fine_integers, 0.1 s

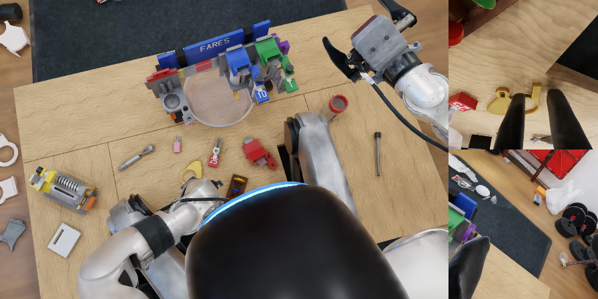R 330 -270 469, 96 7 -28, 21 -82 53, 85. L 219 65 191, 25 9 -96, -31 95 1, 20. Camera 118 34 942, 21 -9 -97, -38 -92 0
33046,-27007,46924,21678,7408,16650,8472,21893,6540,19095,-4428,28378,764,1951

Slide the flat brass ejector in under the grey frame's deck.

33053,-27001,46941,21687,7404,16656,8494,21633,6663,18254,-4471,28541,817,1876
